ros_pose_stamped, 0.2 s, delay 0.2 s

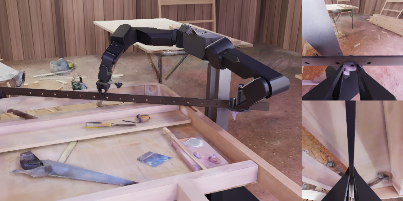R 498 -234 105, 15 -9 -98, 52 86 0, 5. L -141 169 100, -43 -79 -44, -87 49 -2, 31. Camera 911 1683 785, -33 -88 -34, -94 35 0
right_pose: {position: {x: 0.4984, y: -0.2338, z: 0.1049}, orientation: {x: 0.267, y: 0.960, z: -0.024, w: 0.084}}
right_gripper: {position: 0.0055}
left_pose: {position: {x: -0.1408, y: 0.1691, z: 0.1003}, orientation: {x: 0.422, y: -0.736, z: 0.275, w: 0.453}}
left_gripper: {position: 0.0306}

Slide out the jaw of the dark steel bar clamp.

right_pose: {position: {x: 0.4978, y: -0.2338, z: 0.1111}, orientation: {x: 0.267, y: 0.960, z: -0.025, w: 0.083}}
right_gripper: {position: 0.0443}
left_pose: {position: {x: -0.1432, y: 0.1762, z: 0.1000}, orientation: {x: 0.423, y: -0.736, z: 0.266, w: 0.457}}
left_gripper: {position: 0.0706}
